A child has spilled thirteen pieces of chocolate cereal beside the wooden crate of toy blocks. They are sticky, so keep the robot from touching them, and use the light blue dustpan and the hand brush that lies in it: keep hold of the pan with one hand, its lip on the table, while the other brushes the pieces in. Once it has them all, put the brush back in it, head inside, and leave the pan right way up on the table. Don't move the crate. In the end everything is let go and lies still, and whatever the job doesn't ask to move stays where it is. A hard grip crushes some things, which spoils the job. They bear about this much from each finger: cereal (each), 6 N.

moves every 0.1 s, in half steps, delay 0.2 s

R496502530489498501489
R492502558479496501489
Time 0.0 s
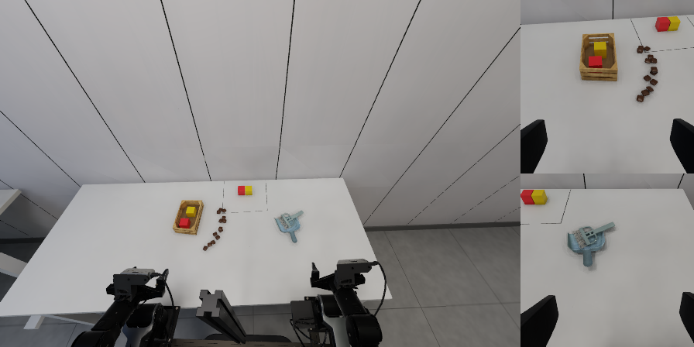C548 R558678309498556583600497504100 L408676303504554584600502494100

R489500581473496502495
R490494561485496503500
R487498561489494501490
R483508569484494500490
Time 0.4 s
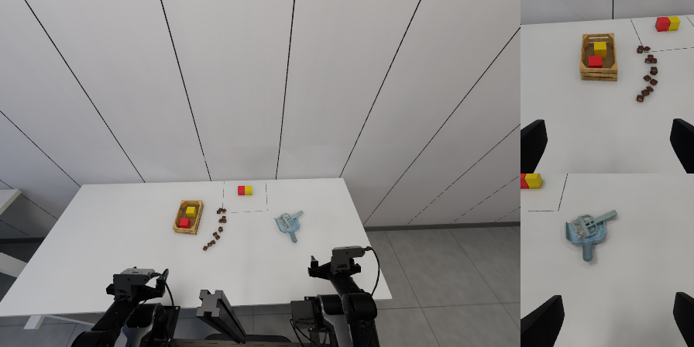C548 R557681317497567574600498506089 L408676303504554584600502494100

R481516582480494499495
R488508562487498500500
R488514560488498498492
R484526562487496497492
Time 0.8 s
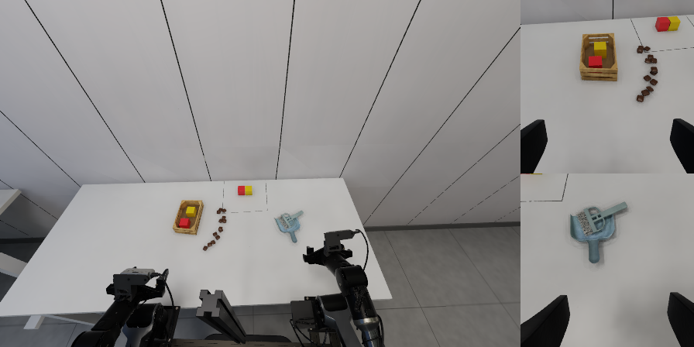C548 R554684327494575565600500510080 L408676303504554584600502494100

R478538572484496497500
R483524556488496498500
R484528552491496498492
R480540553488496498492
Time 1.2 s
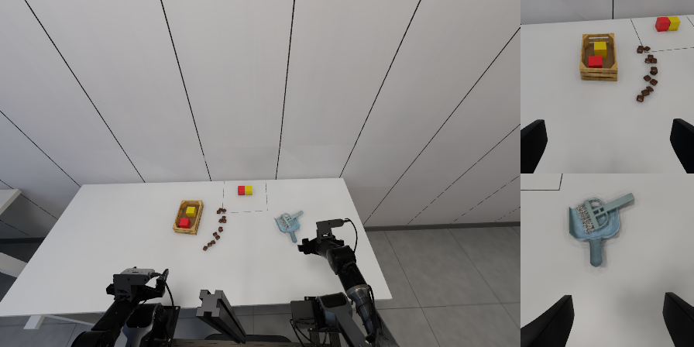C548 R551690335493582557599500512072 L408676303504554584600502494100

R474554558484494497500
R479536545491496498500
R480538541491496498493
R480550541490494497493
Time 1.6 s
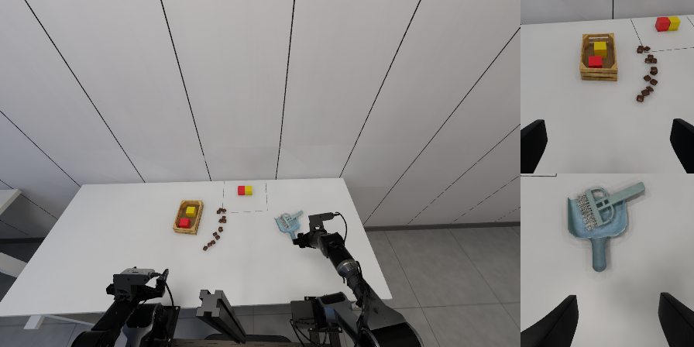C548 R548699342493588548599500514065 L408676303504554584600502494100

R476558542487494497500
R481544536491496498500
R483538530494496498493
R486534524496496499493
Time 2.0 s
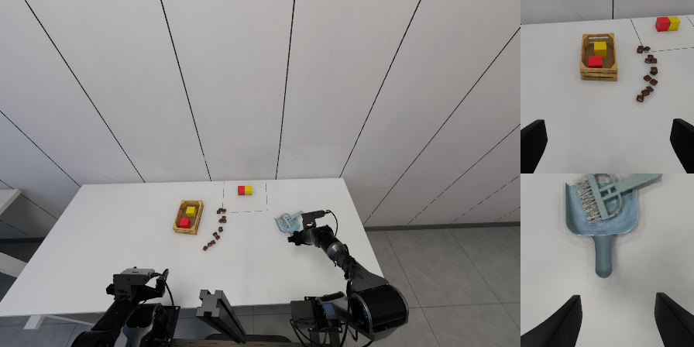C548 R545708347493592539599501516058 L408676303504554584600502494100

R485534522497496497500
R487528520497496497500
R488522518
R492516517498498499500
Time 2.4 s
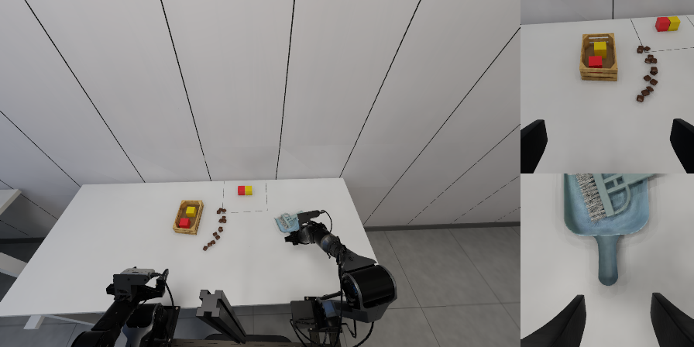C548 R543715349493593535598500517052 L408676303504554584600502494100

R492514517
R493514515498498499500
R493512515
R493512515498496499500
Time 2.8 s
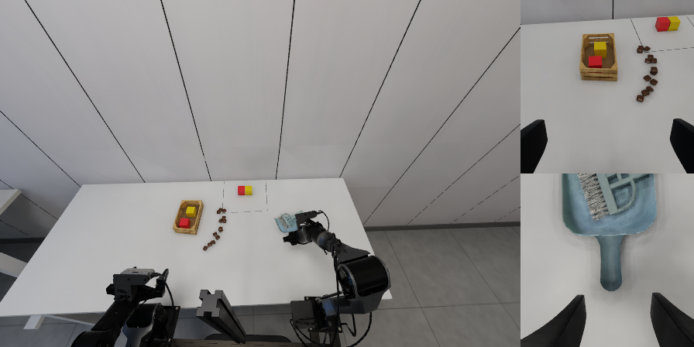C548 R542718350494594533598500518052 L408676303504554584600502494100

R493508515
R494502513
R494498511
R495498509
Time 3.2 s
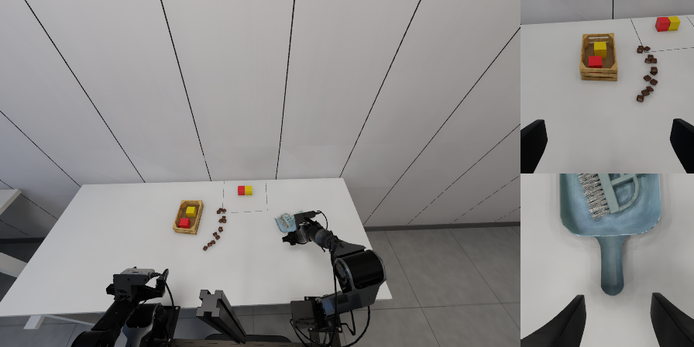C548 R542721350494595531598500518052 L408676303504554584600502494100

R495498509
R495498509
R497498507
R498498506
hold
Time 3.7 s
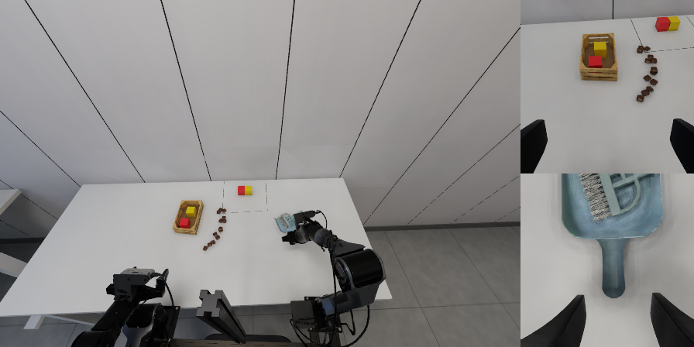C548 R542721351494595531598500518052 L408676303504554584600502494100

hold
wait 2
R497518503
R495536506
R496532505
